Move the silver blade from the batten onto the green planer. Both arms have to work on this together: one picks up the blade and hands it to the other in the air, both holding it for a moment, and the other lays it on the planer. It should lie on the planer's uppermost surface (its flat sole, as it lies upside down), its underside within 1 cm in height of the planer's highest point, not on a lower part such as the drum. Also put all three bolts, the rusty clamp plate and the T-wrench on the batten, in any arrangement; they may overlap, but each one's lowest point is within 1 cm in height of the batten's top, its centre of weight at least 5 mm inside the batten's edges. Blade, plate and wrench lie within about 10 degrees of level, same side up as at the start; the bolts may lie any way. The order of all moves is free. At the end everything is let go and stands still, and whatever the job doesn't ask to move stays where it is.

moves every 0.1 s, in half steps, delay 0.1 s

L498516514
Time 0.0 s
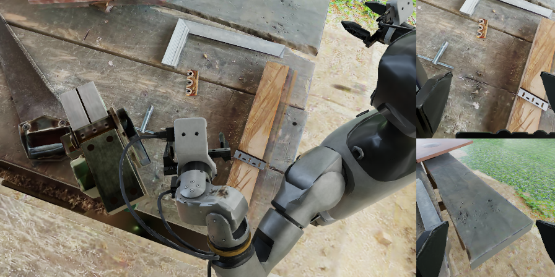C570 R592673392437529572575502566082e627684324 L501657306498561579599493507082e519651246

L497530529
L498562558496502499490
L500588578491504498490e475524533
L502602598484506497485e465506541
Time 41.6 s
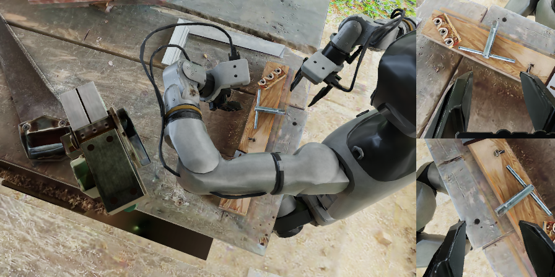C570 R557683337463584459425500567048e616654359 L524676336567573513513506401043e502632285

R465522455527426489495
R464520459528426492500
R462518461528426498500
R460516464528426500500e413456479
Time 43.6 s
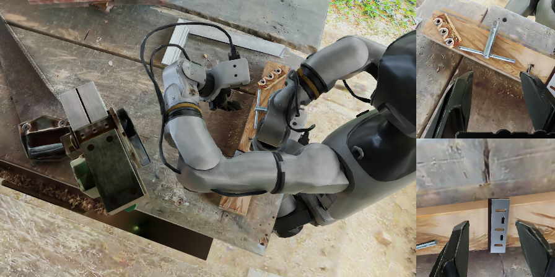C570 R536696307502600502457503410043e568637336 L524676336567573513514505401043e502631286

R493492496
R494494498
R497498497
hold
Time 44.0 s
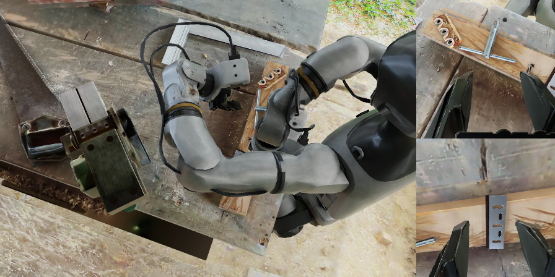C570 R535695307501600501456502410043e568636336 L524676336567574513513506401043e502631286

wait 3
R503504497
R502508494499498502500
R505510494
R505514497
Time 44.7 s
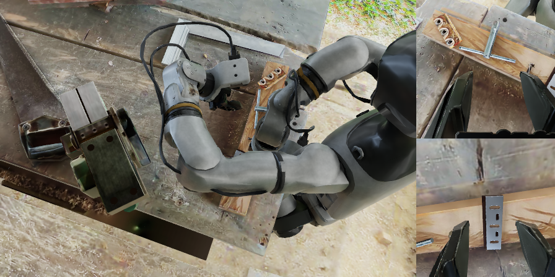C570 R535695306501600500456500410043e567636336 L524676336567574513513506401043e502631286

R504518498
R503516500501498498500e496498492
R502518501e496498492
R502518504
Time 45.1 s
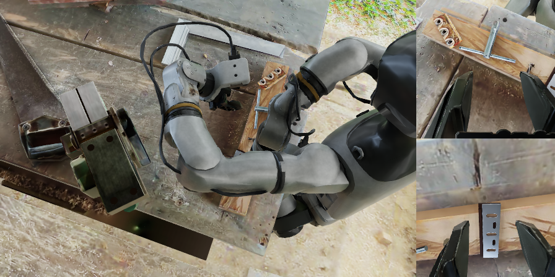C570 R536697305500600500457500409043e567637336 L524676336567574513513506401043e502631286

R503518500
R502518501
R500520503
R500518506
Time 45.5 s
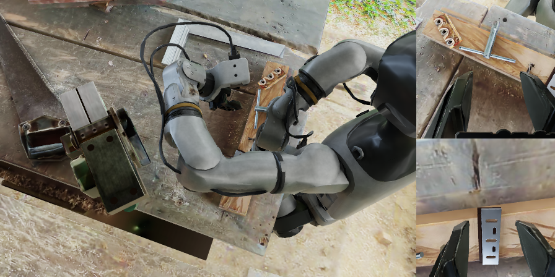C570 R536700305501600500457500410043e567637335 L524676336567574513513506401043e502631286

R500518506
R502520504
R502518504
R500500500500500500500
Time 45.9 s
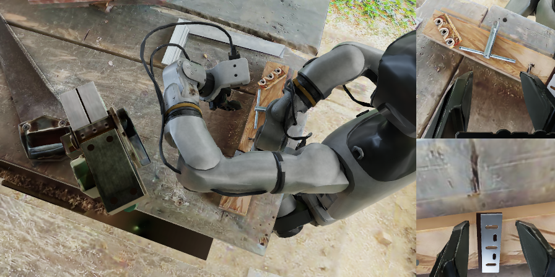C570 R536702304501600499457500409043e567639334 L524676336567574513513506401043e502631286

hold
R500500500
hold
hold
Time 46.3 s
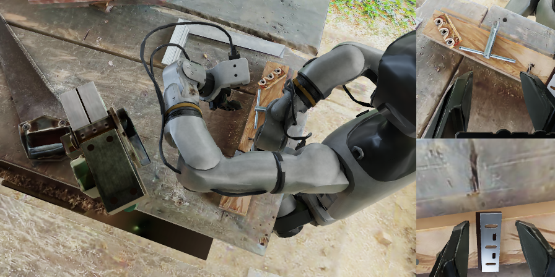C570 R536702304501600499457500410043e567639334 L524676336567573513513506401043e502631286

R502500501500500500460
R502500501500500500460
R502500501500500500472
R500500503500500500479
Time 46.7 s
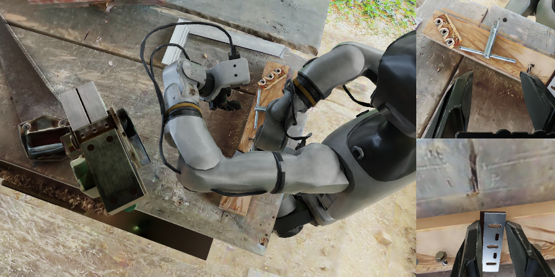C570 R536702304501600499457500410022e567639334 L524676336567573513513506401043e502631286

R500502503500500500479
R502502501500500500479
R500500500
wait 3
R500494503
R502488504
R509476518502492501490
R515468528502484501490
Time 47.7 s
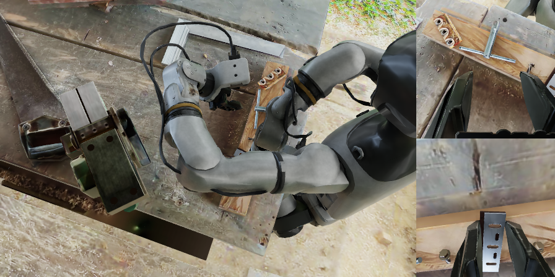C570 R536701306501600499457500410022e567638336 L524676336567573513513506401043e502631286

R533456548503470503490
R545450561504460501490
R555448577506446502490 L514502493501500493500
R564450582506438502490 L527504486500502487500
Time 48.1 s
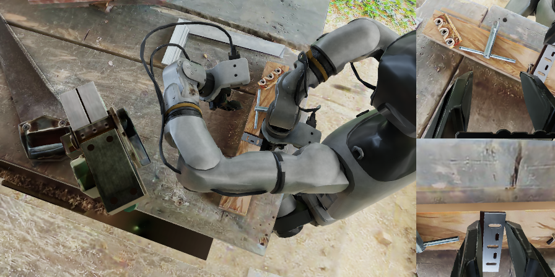C570 R542693316500600501472501404022e573632344 L524676336567573513514506401043e502631286

R558454577506440502490 L546506476500502479500
R550460562507444501490 L554510472499502476500
R533472541506458500490 L553508474499502476500
R523480532503470500490 L548508477500504479500
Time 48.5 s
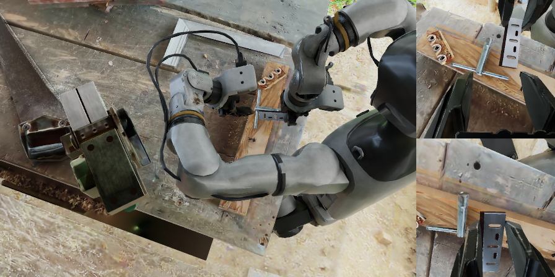C570 R551685330498600504504504400022e582627352 L531676333574565513513505401043e502632283

R511488515500484500490 L528504485499502486500
R505492507502494501490 L515502492498500493500
R500496500 L505502494
L502502494
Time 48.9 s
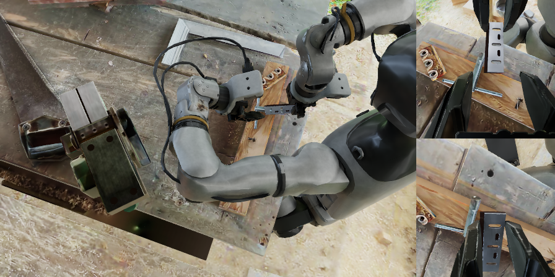C570 R554684333498600504513504401022e585627354 L536677331579560513513505401043e502633282

R497496500 L501502496
R496496502 L501504496
R496498502 L500502497
hold
